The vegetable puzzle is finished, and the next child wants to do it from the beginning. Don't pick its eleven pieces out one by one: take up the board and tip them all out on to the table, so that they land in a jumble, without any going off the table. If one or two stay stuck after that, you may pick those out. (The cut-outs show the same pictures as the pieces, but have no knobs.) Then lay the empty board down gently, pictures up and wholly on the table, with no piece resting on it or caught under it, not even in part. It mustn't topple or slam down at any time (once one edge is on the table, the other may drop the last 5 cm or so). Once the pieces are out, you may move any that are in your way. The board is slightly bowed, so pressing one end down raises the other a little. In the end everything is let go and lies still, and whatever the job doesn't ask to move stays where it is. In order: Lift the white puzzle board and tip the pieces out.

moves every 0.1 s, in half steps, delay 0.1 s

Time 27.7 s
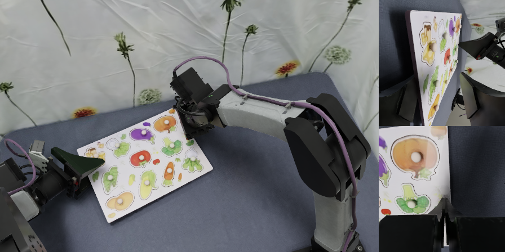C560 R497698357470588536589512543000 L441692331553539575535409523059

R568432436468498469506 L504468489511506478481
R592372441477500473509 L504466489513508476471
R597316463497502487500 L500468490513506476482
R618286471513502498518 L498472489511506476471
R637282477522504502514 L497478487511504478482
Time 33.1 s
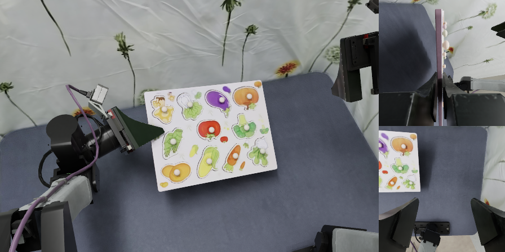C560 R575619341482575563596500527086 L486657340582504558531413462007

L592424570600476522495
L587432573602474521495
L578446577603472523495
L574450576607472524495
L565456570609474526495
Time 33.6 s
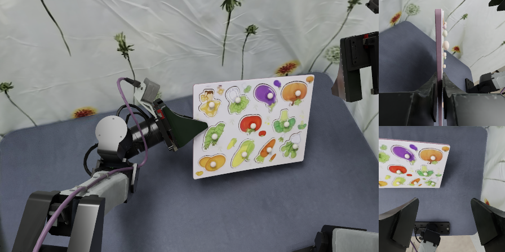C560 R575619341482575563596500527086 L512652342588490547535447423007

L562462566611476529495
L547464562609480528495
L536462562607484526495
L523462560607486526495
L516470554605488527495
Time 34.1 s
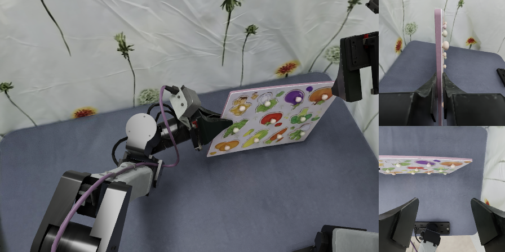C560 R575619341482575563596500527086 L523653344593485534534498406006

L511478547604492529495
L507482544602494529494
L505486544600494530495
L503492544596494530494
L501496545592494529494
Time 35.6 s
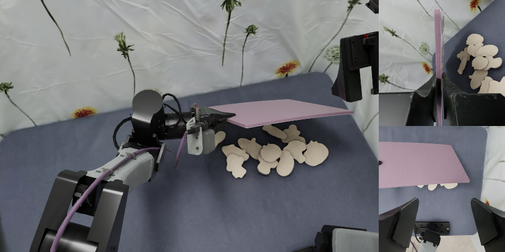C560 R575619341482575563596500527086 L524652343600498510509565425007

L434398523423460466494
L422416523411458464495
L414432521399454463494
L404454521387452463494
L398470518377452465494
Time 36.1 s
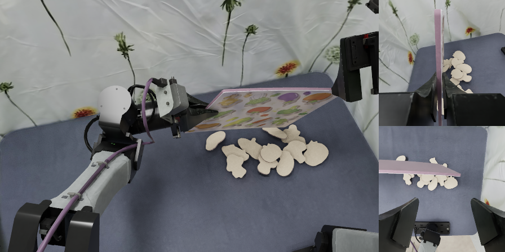C560 R575619341482575563596500527086 L512638340597493523524513404007

L391492513372454468494
L389510506369458471494
L386530497373462474494
L386538487378468477495
L388544479393472476495
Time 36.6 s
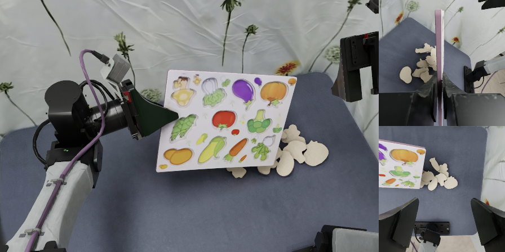C560 R575619341482575563596500527086 L490638338590504544538440429007

L389546473405476477495
L395564464415478475495
L402578462422480474494
L408600459429482476495
L413610456435482477495
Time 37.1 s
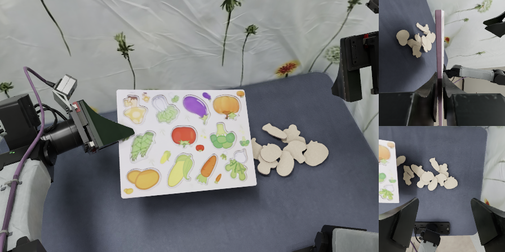C560 R575619341482575563596500527086 L467648332583517553532407479007

L422604452449486481495
L429594449460490486495
L437580457475496495495
L444574462484500501495
L456556477491502504495
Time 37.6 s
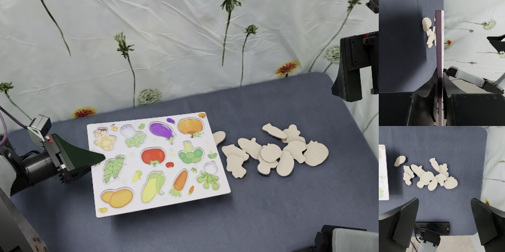C560 R575619341482575563596500527086 L449667326578523558524403507007

L466544489495502503495
L482526490494502501495
L494516491490502498495
L500512488487504495495
L502510488485504495495
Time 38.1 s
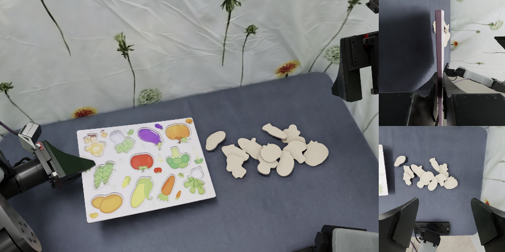C560 R575619341482575563596500527086 L443673326577524560528404503007

L502510488485502495495
L503512486485502493495
L505510487485502493495
L504506489487502493495
L504498491489500494495
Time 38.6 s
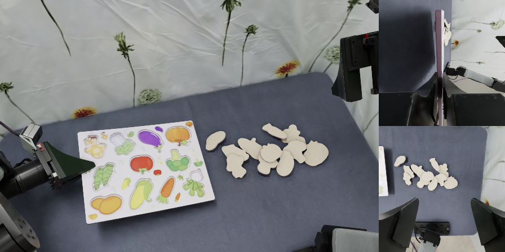C560 R575619341482575563596500527086 L443675325577526558528404506007

L504494493493500494495
L503496495495500497495
L503498496
hold
hold
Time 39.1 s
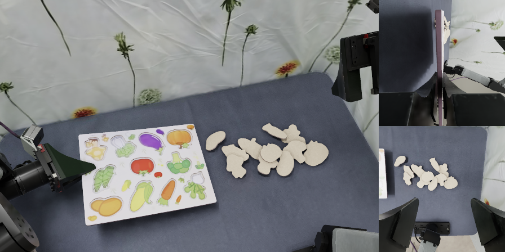C560 R575619341482575563596500527086 L443674324578526557526404509007

hold
L496510499
L491522496502502500495
L484536497504500503495
L480548496
L486546497
L490544500
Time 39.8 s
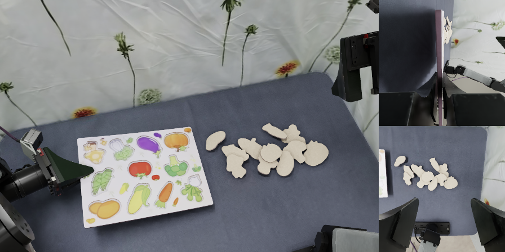C560 R575619341482575563596500527086 L441679324578526557525404509007

L494538501
L493534503505500503495
L493532505505500505495
L493532505505500507495
L494530507504500511514
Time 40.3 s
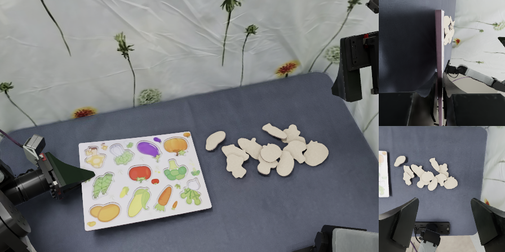C560 R575619341482575563596500527086 L441684323578526557524404510007

L494530507503500515513
L496532507498498522528
L497534505496500530518
L495534505494500542529
L492526509496500552519
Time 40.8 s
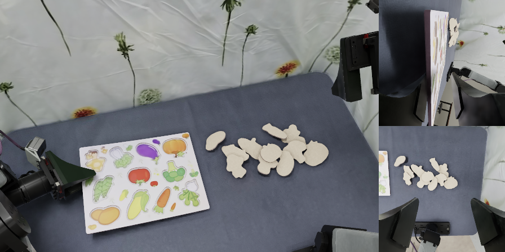C560 R575619341482575563596500527086 L440688324576531557528405514039

L496526509494502560528
L496526507492500562517
L497528505490500557526
L495526503491500555517
L486526499492502547510
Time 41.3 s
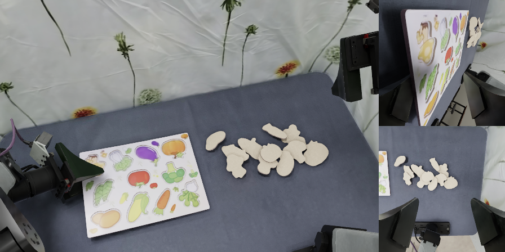C560 R575619341482575563596500527086 L442690323567552553550416520082

L478524498495502544500
L469518494499502536500
L465512491500504531500
L466498487499504524500
L465488481498504522500
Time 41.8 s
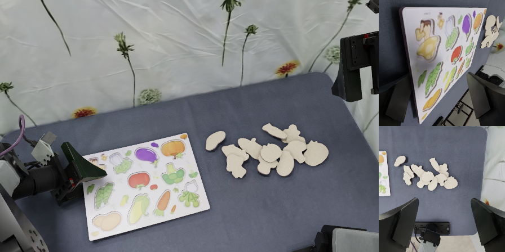C560 R575619341482575563596500527086 L441693321561564547561425524087

L463458480497504516500
L469430480498504512500
L474400487502504511500
L480382490504504509500
L473392503513504515500
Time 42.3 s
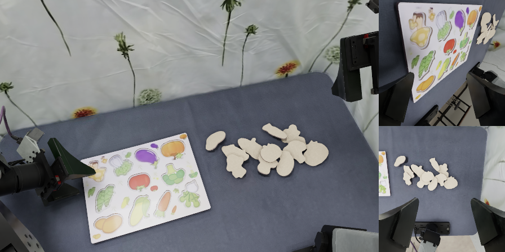C560 R575619341482575563596500527086 L436682319560566546561425527087

L468410516519502518500
L477448512517502518500
L486472507513504515500
L491488502510504512500
L489490504509504514500
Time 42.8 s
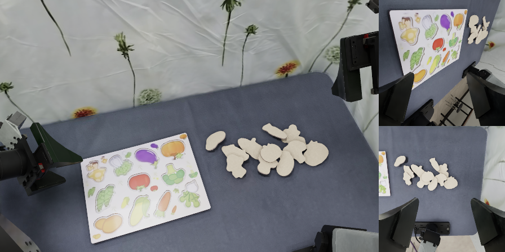C560 R575619341482575563596500527086 L433670321558565548562426525087

L487490505511504515500
L486490507513504515500
L486492507511502515500
L488494508510502512500
L488500508506500509500
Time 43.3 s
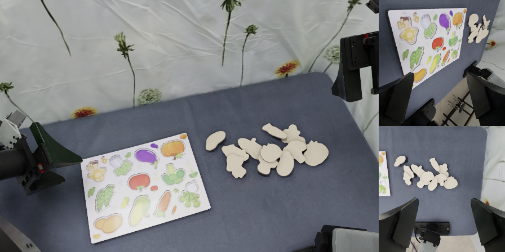C560 R575619341482575563596500527086 L433668320557565549565427522087

L488506508505500507500
L491506506503500507500
L493506503
L496506499
L498504498
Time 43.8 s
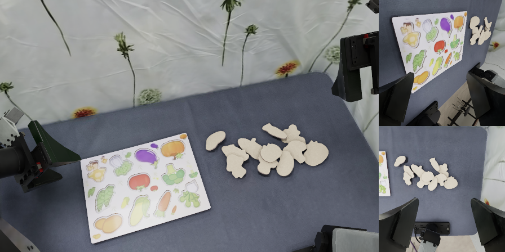C560 R575619341482575563596500527086 L431668322556566551567428520087

L500504498
hold
hold
hold
hold
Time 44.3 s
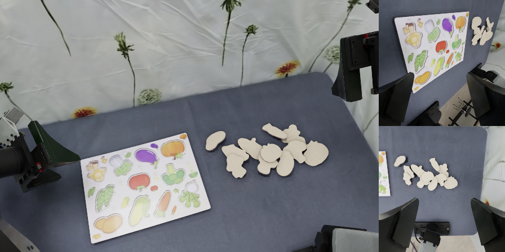C560 R575619341482575563596500527086 L431668322555566551568429520087

hold
hold
hold
hold
hold
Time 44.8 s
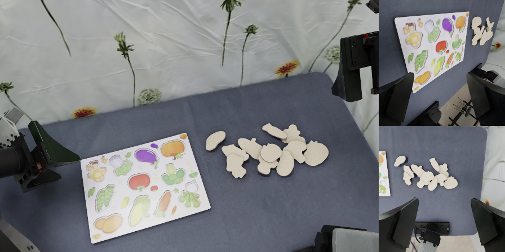C560 R575619341482575563596500527086 L431668322555566551568429520087

hold
hold
hold
hold
hold
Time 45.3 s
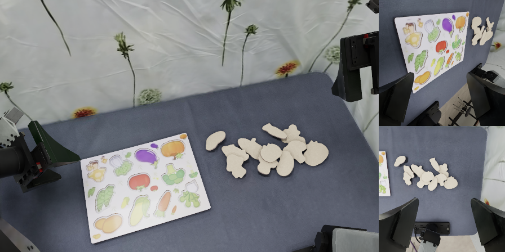C560 R575619341482575563596500527086 L431668322555566551568429520087

done
